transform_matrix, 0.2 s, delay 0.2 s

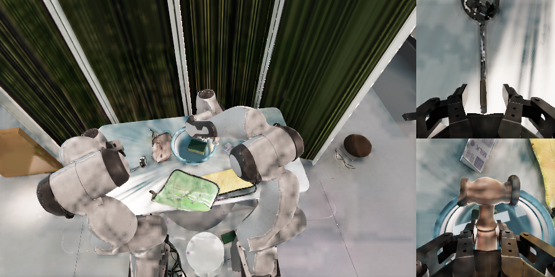R 521 -38 159, -1 1 -100, -97 22 1, 28. L 374 435 109, -1 0 -100, -85 -52 1, 50. Camera -186 -17 1254, 53 -2 -85, -5 -100 0
right matrix: -0.224 -0.975 -0.006 0.521 -0.975 0.224 0.005 -0.038 -0.004 0.007 -1.000 0.159; gripper: 0.028
left matrix: 0.523 -0.852 -0.006 0.374 -0.852 -0.523 -0.001 0.435 -0.002 0.006 -1.000 0.109; gripper: 0.050

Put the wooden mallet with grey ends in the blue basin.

right matrix: -0.293 -0.956 -0.005 0.505 -0.956 0.293 0.000 0.023 0.002 0.005 -1.000 0.147; gripper: 0.000
left matrix: 0.522 -0.853 -0.006 0.374 -0.853 -0.522 -0.001 0.435 -0.002 0.006 -1.000 0.109
